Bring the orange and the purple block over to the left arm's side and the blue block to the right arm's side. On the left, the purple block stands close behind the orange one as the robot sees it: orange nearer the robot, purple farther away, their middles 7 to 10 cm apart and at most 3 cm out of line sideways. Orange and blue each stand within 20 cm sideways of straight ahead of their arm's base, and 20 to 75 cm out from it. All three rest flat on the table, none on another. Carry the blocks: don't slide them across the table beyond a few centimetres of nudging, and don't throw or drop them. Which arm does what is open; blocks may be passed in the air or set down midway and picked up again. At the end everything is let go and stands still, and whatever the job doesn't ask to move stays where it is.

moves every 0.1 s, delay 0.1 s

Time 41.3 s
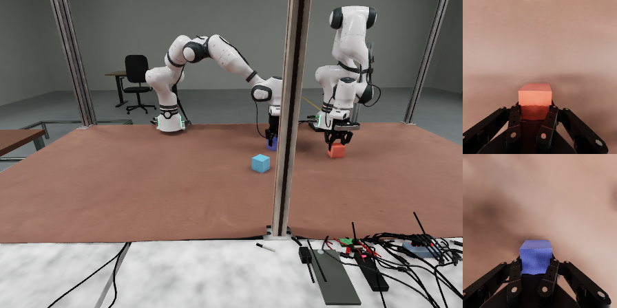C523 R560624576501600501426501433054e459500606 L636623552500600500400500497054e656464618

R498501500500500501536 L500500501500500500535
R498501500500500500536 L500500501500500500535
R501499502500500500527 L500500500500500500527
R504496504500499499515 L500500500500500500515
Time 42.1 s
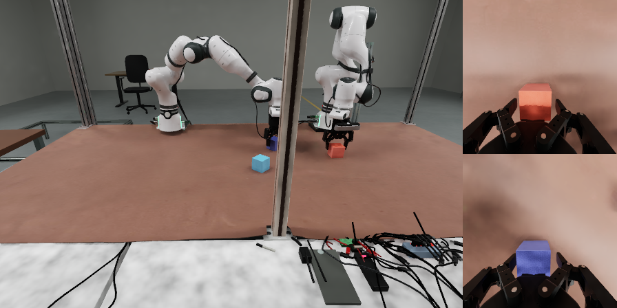C523 R559625575499600500426500433090e459501606 L636623552500600500400500497088e656464618

R499497501
R498498500
R498498500
R498498500
R498488500 L500488500
R498478500 L500476500
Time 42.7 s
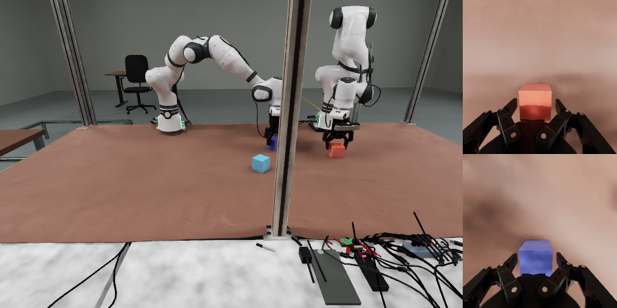C523 R560624575500600500426500432090e459500606 L636623552500600500400500497088e656464619

R496467501 L499463502
R494460502 L497453503
R484461498 L490455513
R475466495 L484460522500502501500
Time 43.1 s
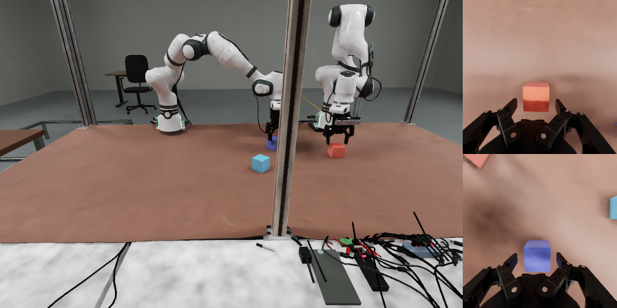C523 R561615574501600498426500432090e457496607 L636614552501600500400501496088e657461626

R465475491503500501500 L477470531500506502500
R460482489504499501500 L471478535500509502500
R458487487504498501500 L466483536501512502500
R459489486504498500500 L463486536501514503500
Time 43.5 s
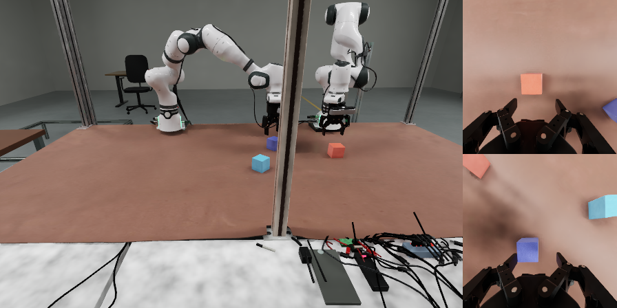C523 R554607569500600497426498433090e451490607 L630605559502600499400502501088e656458640

R461491485504498500500 L461488533501516503500
R464491483503497499500 L459489531501517503500
R468493481503497498500 L458490528501518503500
R470494479503497498500 L455491526501519503500
